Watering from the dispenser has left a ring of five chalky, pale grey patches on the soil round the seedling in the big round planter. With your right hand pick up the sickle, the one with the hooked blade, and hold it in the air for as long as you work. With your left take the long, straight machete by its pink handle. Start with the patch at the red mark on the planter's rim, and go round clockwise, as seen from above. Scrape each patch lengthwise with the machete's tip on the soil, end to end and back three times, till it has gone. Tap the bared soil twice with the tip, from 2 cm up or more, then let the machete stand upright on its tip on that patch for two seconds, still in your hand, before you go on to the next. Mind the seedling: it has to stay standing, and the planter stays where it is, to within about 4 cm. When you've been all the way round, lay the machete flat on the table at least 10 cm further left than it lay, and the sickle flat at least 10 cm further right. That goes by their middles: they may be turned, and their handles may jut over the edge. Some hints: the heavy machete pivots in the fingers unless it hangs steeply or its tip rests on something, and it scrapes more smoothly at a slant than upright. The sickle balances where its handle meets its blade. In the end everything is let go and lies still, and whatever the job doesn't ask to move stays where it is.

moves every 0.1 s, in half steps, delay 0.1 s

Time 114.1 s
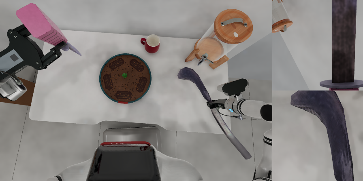C578 R596689274494598520596500529024e600620206 L457573297583491555447455572041e379603205

L473554506511490506490
L478556504511492506490
L482560504512492508490
L486558503511492506490
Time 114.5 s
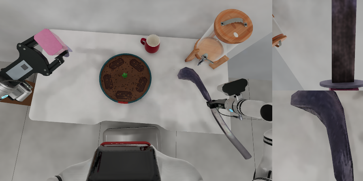C578 R596689274494598520596500529024e600620206 L452586298580492560446446565041e384613199

L490558502511492506490
L494562499511494506490
L498558498511496506490
L501558496512496508490
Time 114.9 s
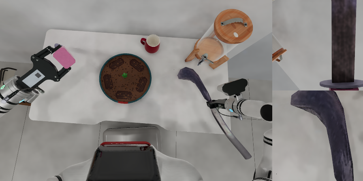C578 R596689274494598520596500529024e600620206 L450602298577492563447437557041e393622195

L507560493512496508490
L507558493509496506490
L510556490509498506490
L514558487512498508490
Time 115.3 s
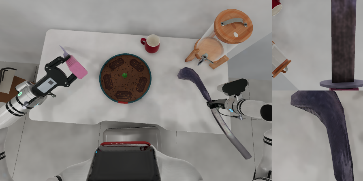C578 R596689274494598520596500529024e600620206 L452616296576493564451430551041e400627192

L514554487509500506490
L504552479509506506490
L492554471510510510490
L488548474508510509490
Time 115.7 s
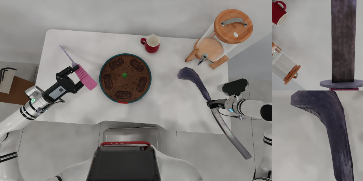C578 R596689274494598520596500529024e600620206 L453627292579494562457424548041e404630192

L480544471503516514490
L472548465500522518490
L472538473499516515490
L470536475497518517490
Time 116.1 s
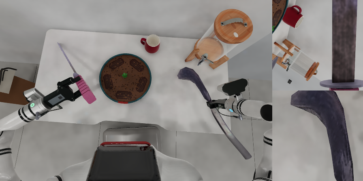C578 R596689274494598520596500529024e600620206 L449637285586501551471418550041e399628196

L465542468497524523490
L459546468495528527490
L461540467493528526490
L461536471491528526490
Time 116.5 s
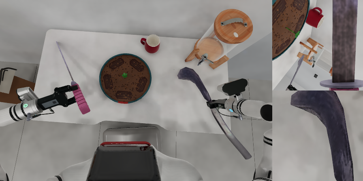C578 R596689274494598520596500529024e600620206 L442647278592519534497417556041e390620204

L459536472492528528490
L458536474494526530490
L458534476494526530490
L459530478494526530490
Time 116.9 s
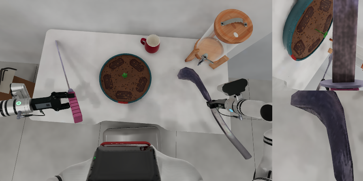C578 R596689274494598520596500529024e600620206 L434656271591539514525423559041e384613214

L459530478494524530490
L456530476494524530490
L456530476494524530490
L455530481494524530490
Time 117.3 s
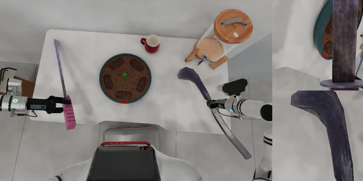C578 R596689274494598520596500529024e600620206 L425663265581558496550434556041e381606222

L453530481496524529490
L453530481496524531490
L453532479496524531490
L449534480499522533490
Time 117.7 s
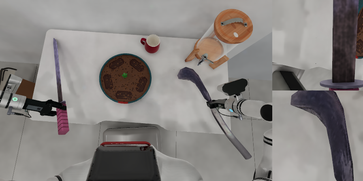C578 R596689274494598520596500529024e600620206 L416670260565574480572449547041e380601227

L447536482501522533490
L443538481501522533490
L441540484503522532490
L464524493502514518490
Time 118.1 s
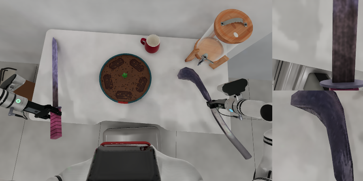C578 R596689274494598520596500529024e600620206 L406677256545585472587466536041e380599228

R501506506 L464524493501512516490
R500514510 L453534489503516524490
R499512513 L459530490504514520490
R497518515 L457530490506514517490
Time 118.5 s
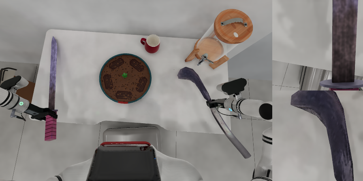C578 R596691275494598519596500528024e600620207 L398684253530590469594478526041e379599227

R500528518 L447540491506516519490
R499530516 L447540492506514519490
R499530515 L452542496508512517490
R499532513 L448546494509514514490
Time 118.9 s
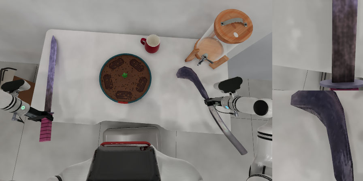C578 R596697278494598519596500528024e598622209 L387693251513595471598491515041e379600224

R496532511 L450544494509512512490
R498536511 L451544498508510511490
R498540511 L451548502510510508490
R499530506 L464536503507508507490
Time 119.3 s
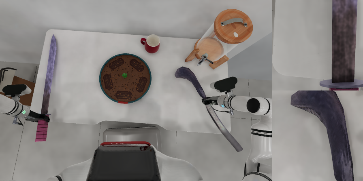C578 R596704280494598519596500528024e596624210 L377702251503597477600498505041e379602221

R497526505 L472530504507506503490
R499524506 L473528506506506501490
R498524502 L472528504507504503490
R499512504 L484516503e505516493
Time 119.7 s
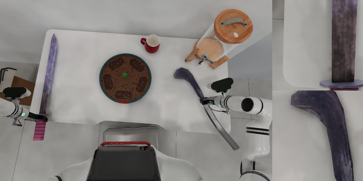C578 R596709280494598519596500528024e594626211 L372708251501598481600499501041e380604220

R498510502 L486512503504500501490e505514495
R498512502 L487512505
R500514500 L485514505504502501490
R500510502 L487512505
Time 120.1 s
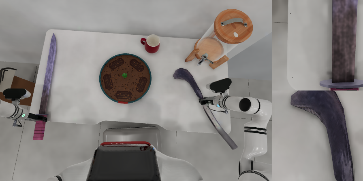C578 R595711280494598520596500528024e593626211 L369711251500599483600500500041e380606219

R500508502 L491508504
R500508502 L491506506502500500490
R500510500 L489508506502502502490
R500510500 L489508506
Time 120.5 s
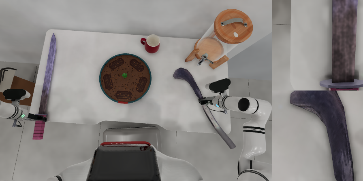C578 R596712281494598520596500528024e593627211 L368713251500599484600500498041e381607219

R500506500 L493504506
L497500505
L499500504
L497500505
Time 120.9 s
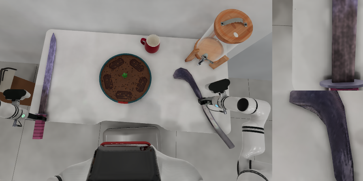C578 R596713281494598520596500528024e593627211 L367714252500599484600500498041e381608220

L496498503
L496498503
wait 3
R498500500500498500515 L498498502502500500514
R498500500500498500515 L500498502502500500513
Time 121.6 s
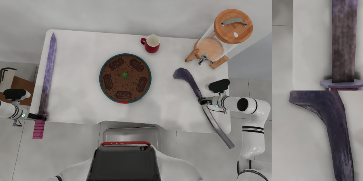C578 R596714281494598520596500529024e593627212 L367714252499599485600500498041e381608220

R500500500500500500513 L500500500502500500511
L503502495
L504502497
hold
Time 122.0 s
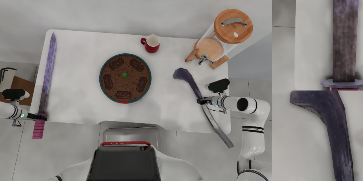C578 R595713281494598520596500529037e593627212 L366713252499599486600500498052e381607219

hold
R500480500500500500525 L502480500500500498510
R500460500500500500525 L502460500500500500510
R502434500500500500516 L494434499500500502506
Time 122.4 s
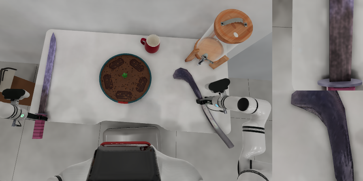C578 R595711281494598520596500529053e594626212 L367711253500599486600499498058e380606218

R504420497 L493420495
R504422499 L491422496
R504432499 L493432495
R502462500 L495462497
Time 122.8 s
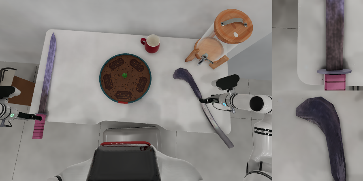C578 R595697281494598519596501528062e598622212 L367697253500599486600500498061e377598215

R502486502 L495486497
L499498496
hold
hold
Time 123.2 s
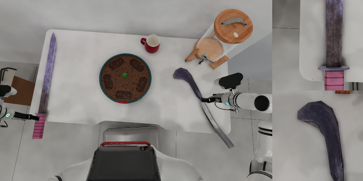C578 R595693281494598520596500529062e599621212 L367694253500599486600500498061e376596214

hold
hold
hold
hold
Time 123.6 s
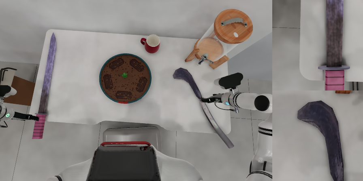C578 R595693281494598520596500529062e599621212 L367694252500599486600500498061e376596214

hold
hold
hold
hold
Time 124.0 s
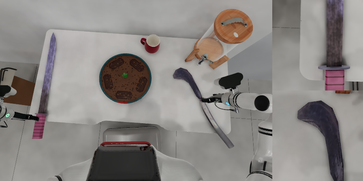C578 R595693281494598520596500529062e599621212 L367694252500599486600500498061e376596214

hold
hold
hold
hold
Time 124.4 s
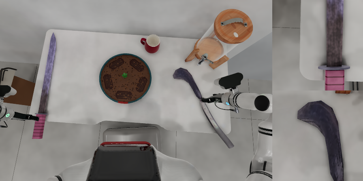C578 R595693281494598520596500529062e599621212 L367694252500599486600500498061e376596214

done
